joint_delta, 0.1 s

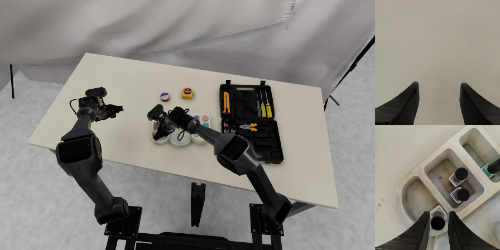R joints 53 133 -110 1 48 -1, 371 134 78, 28 30 -91, 75 -66 1, 18. L joints 19 105 -72 -1 40 1, 414 386 136, 36 9 -93, 24 -97 0, 39. Camera -132 15 962, 51 1 -86, 0 -100 -2

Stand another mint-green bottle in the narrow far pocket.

R491458527500504503501 L498497500502502498499
